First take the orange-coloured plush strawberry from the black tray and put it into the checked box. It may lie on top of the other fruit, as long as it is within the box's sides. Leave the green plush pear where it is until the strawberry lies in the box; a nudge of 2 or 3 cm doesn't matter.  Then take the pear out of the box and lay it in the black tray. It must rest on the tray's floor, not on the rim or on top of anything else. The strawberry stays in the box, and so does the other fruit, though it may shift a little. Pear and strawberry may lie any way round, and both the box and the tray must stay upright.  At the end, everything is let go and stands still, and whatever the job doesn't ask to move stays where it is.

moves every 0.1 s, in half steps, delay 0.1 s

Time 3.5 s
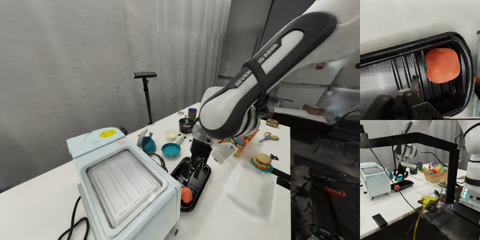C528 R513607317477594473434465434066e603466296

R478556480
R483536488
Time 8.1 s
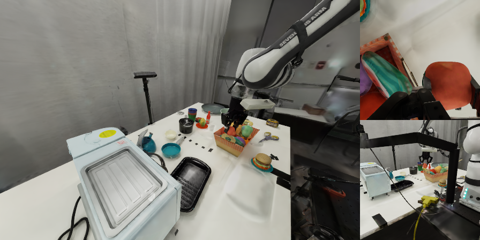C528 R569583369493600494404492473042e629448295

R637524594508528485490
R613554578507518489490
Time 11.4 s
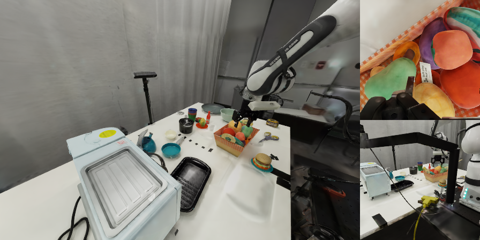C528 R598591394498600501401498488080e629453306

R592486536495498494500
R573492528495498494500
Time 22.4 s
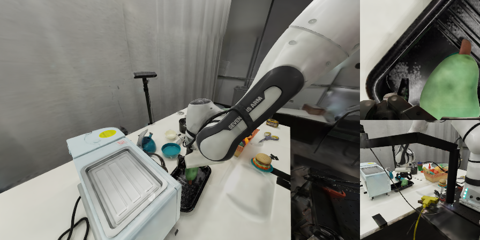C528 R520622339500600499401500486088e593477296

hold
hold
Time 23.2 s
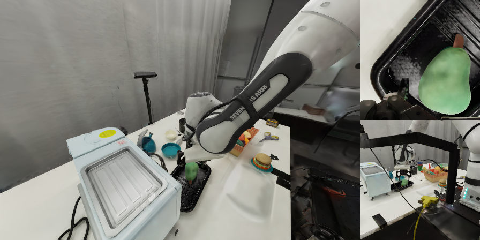C528 R519614340500600499401500486088e596472294

R512366495
R515414494
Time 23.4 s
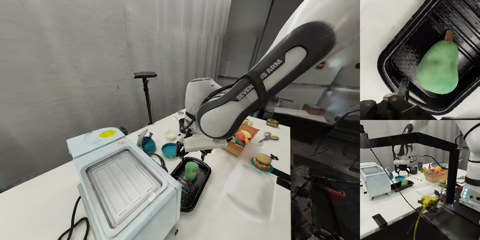C528 R518602340500600499401500486088e600466292

R516458496
R514494499
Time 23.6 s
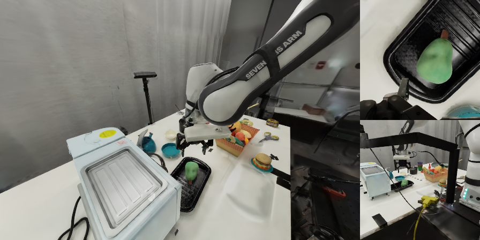C528 R518594339499600498401499486088e604462291

R510510503
R507512505
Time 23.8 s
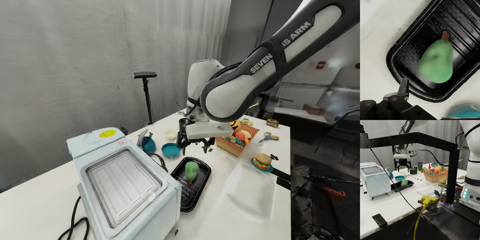C528 R519593338499600498401499486088e605461290

R503510508
R499506508
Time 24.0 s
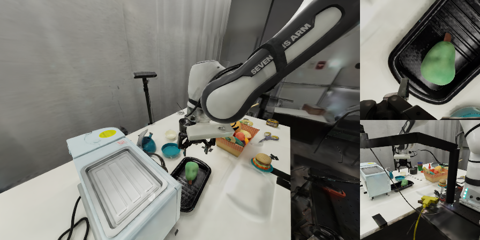C528 R520593338500600497401500486088e605461290

R497506508
R497504506
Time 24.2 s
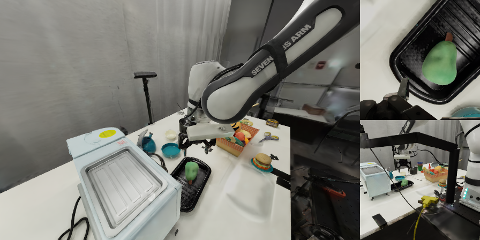C528 R520593338501600498401500486088e605461290

R495504507
R494504505
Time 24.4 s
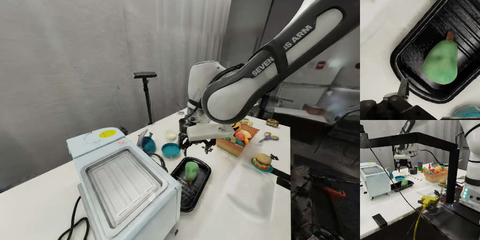C528 R520593338501600499401501486088e605461290

R494504503
R496504502
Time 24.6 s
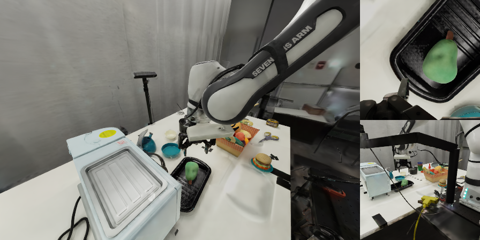C528 R520593339501600499401501486088e605461290

R496504502
hold
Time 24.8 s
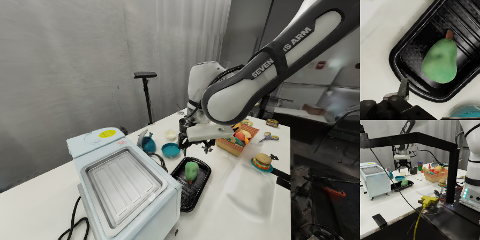C528 R520594339500600499401500486088e604461290

hold
hold
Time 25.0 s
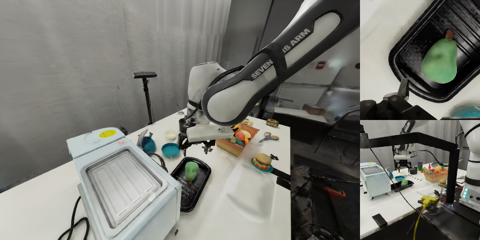C528 R520594339500600499401500486088e604461290

hold
hold
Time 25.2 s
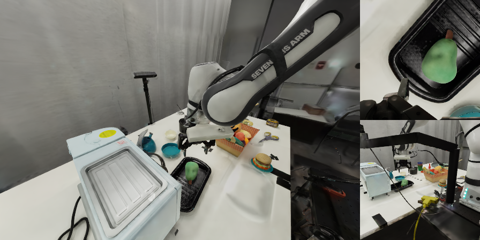C528 R520594339500600499401500486088e604461290

hold
hold
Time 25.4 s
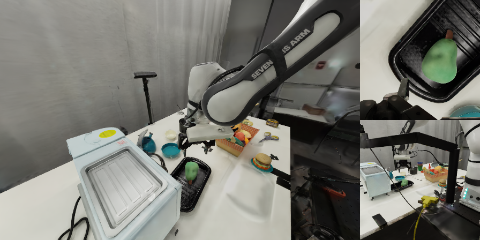C528 R520594339500600499401500486088e604461290

hold
hold
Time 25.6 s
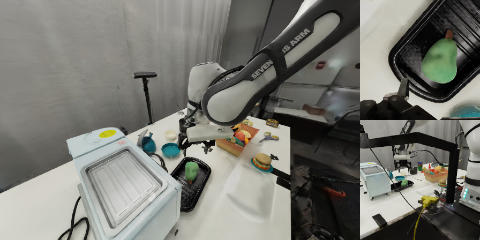C528 R520594339500600499401500486088e604461290

hold
hold
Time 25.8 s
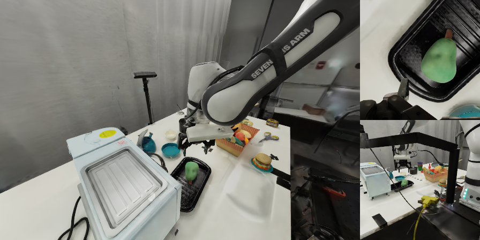C528 R520594339500600500401500486088e604461290

hold
hold
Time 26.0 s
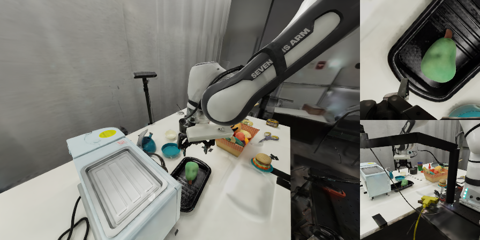C528 R520594339500600500401500486088e604461290

done
